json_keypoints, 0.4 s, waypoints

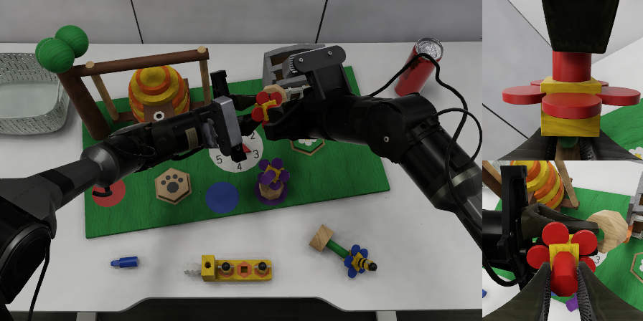R 349 -61 286, 47 53 -71, 51 -82 -27, 17. L 395 -45 232, 45 -88 -17, -72 -24 -65, 15. Camera -1 -8 889, 41 1 -91, 2 -100 0
{"right": {"points": [292.9, -124.0, 371.4, 339.5, -45.7, 291.1, 358.6, -76.2, 281.1]}, "left": {"points": [340.6, 60.2, 252.8, 382.4, -49.0, 220.9, 407.2, -40.7, 243.6]}}

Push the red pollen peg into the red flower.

{"right": {"points": [290.6, -128.2, 372.5, 340.8, -56.8, 289.6, 351.3, -73.1, 284.3]}, "left": {"points": [340.2, 58.9, 252.5, 385.4, -50.0, 228.2, 399.7, -45.2, 241.4]}}
